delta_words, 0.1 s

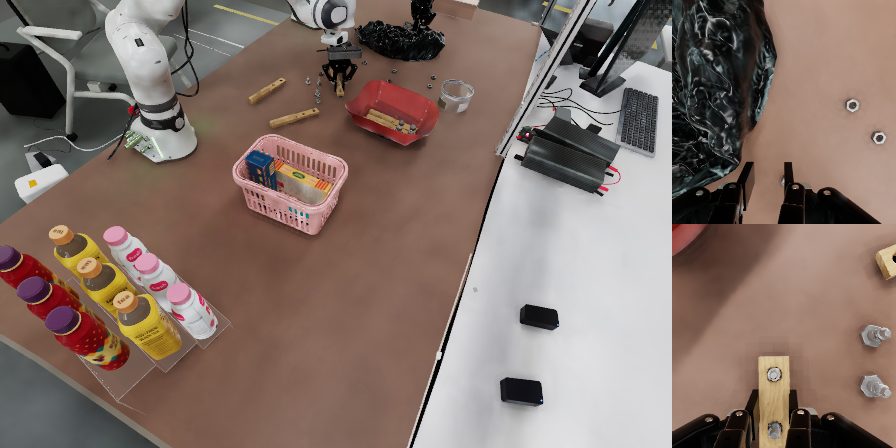R 65 829 1282, 4 98 -19, -99 1 -16, 26. L 378 691 1512, 1 100 0, 45 0 -89, 29. Camera 852, 5 80 59, 100 -6 0

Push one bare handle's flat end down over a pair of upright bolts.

R right 5 down 12 away 4 tipnear 1 close 26 L right 0 open 1
